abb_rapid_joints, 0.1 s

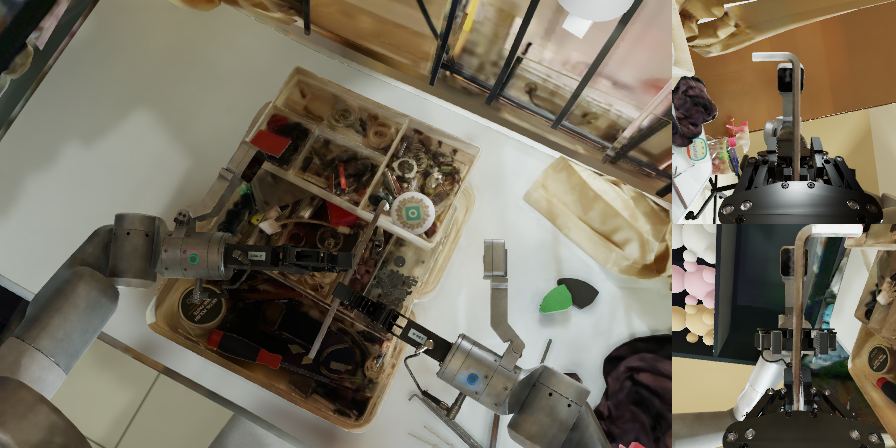R joints 31 27 -66 -87 107 39 18, 306 145 284, -8 99 -7, 19 -6 -98, 7. L joints 24 26 -10 -96 -79 57 -49, 333 170 286, 51 -85 15, -19 6 98, 30. Camera 157 48 1135, 24 17 -96, 60 -80 0
T_ROB_R: MoveAbsJ [31.1,26.6,-65.8,-87.2,106.6,38.6,17.9], vmax, fine, tool0;
T_ROB_R: g_MoveTo 6.8;
T_ROB_L: MoveAbsJ [24.3,25.8,-9.8,-95.8,-79.1,56.6,-49.0], vmax, fine, tool0;
T_ROB_L: g_MoveTo 30.3;

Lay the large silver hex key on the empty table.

T_ROB_R: g_MoveTo 0.0;
T_ROB_L: MoveAbsJ [23.2,25.6,-8.8,-96.1,-79.7,56.1,-47.7], vmax, fine, tool0;
T_ROB_L: g_MoveTo 29.5;
